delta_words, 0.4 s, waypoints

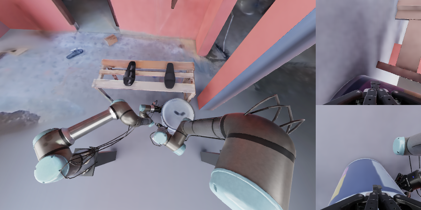R 49 881 143, 13 94 32, -69 -15 70, 1. L 93 1130 401, 89 45 8, 41 -86 30, 0. Camera 1178, 0 92 38, 100 1 0

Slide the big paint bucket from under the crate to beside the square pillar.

R left 7 down 3 away 12 tipnear 1 cw 5 tipright 1 close 1 L right 4 down 3 near 1 tipnear 1 cw 2 open 1
